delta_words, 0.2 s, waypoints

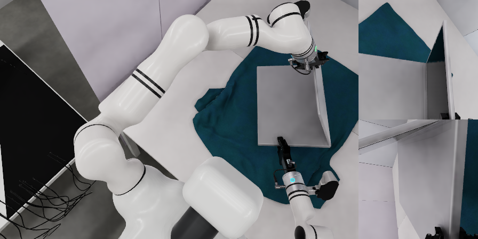R 349 921 301, 0 39 92, 14 91 -39, 25. L 394 692 463, 56 79 24, 82 -57 -4, 9. Camera 1048, 0 92 39, 100 0 0

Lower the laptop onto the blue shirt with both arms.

R right 14 up 32 away 22 tipaway 4 tipleft 2 close 25 L right 6 down 20 near 14 tipnear 3 cw 1 close 9
